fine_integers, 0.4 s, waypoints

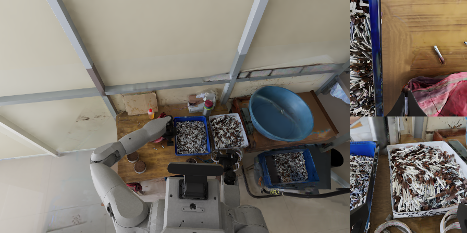R 443 -259 167, 93 -4 -36, -4 -100 2, 89. L 538 119 116, -10 -2 -100, -15 99 -1, 3. Camera -17 54 1432, 49 2 -87, 5 -100 0
44253,-25920,16747,25558,-258,17548,8941,53778,11933,11554,2313,-30352,261,327

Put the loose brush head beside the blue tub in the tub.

44255,-25776,16681,25549,-266,17548,8941,55451,3771,8316,4548,-29105,535,0
